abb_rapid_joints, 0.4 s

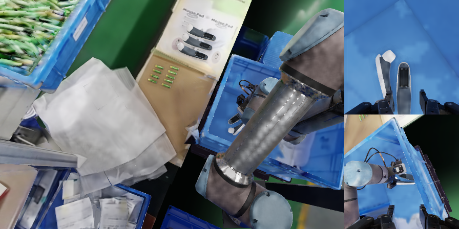R joints 86 -75 99 -97 -70 130, 502 -49 245, -27 35 -90, 64 -63 -44, 42. L joints 57 -42 134 -179 -89 24, 407 144 -113, -2 3 -100, 83 56 0, 46. Camera 103 494 903, 27 1 -96, 1 -100 -1
T_ROB_R: MoveAbsJ [86.1,-75.0,99.3,-97.1,-70.2,129.6], vmax, fine, tool0;
T_ROB_R: g_MoveTo 42.5;
T_ROB_L: MoveAbsJ [57.5,-42.4,133.7,-179.3,-88.8,24.4], vmax, fine, tool0;
T_ROB_L: g_MoveTo 46.1;

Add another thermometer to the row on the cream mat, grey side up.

T_ROB_R: g_MoveTo 42.4;
T_ROB_L: MoveAbsJ [57.4,-35.0,131.9,-184.7,-88.8,24.3], vmax, fine, tool0;
T_ROB_L: g_MoveTo 45.8;
